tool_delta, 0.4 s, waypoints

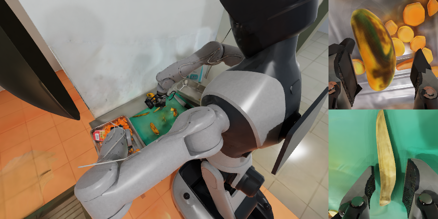R -34 835 685, -15 98 -10, -54 0 84, 30. L -239 827 357, -18 96 22, 95 11 30, 52. Camera 859, 0 78 62, 100 0 0

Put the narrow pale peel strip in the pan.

R500500500500500500481 L500500500500500500501
